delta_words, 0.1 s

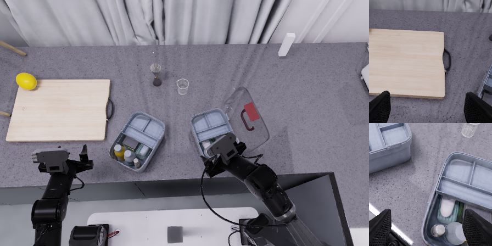R 119 802 235, -43 73 52, 77 0 63, 70. L -314 790 234, -8 53 85, 100 2 8, 69. Camera 1013, 3 92 38, 100 -4 0

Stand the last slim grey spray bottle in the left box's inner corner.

R right 39 up 33 near 19 tipaway 11 cw 6 tipleft 8 open 1 L right 4 up 5 away 3 tipaway 1 tipright 1 open 1
